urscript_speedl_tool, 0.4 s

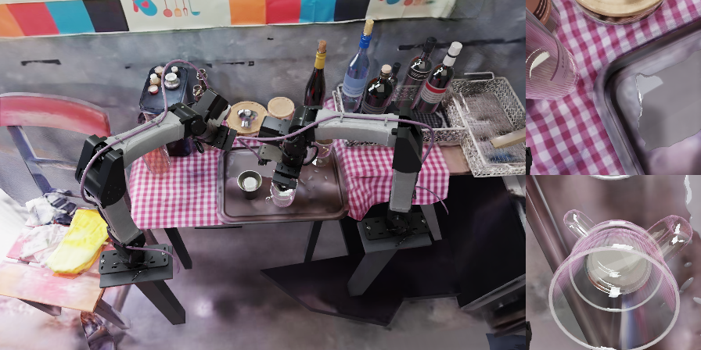R 69 919 604, -11 99 4, 28 -1 96, 89. L -142 906 736, 17 86 49, 93 3 -37, 89. Camera 1081, 0 84 55, 100 0 0

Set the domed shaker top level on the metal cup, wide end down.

speedl(in_tool([-0.074, 0.036, -0.038, -0.02, 0.18, 0.14]), a=5) # right
rq_move(0) # right
speedl(in_tool([0.076, 0.036, 0.084, 0.11, 0.09, -0.15]), a=5) # left
rq_move(0) # left
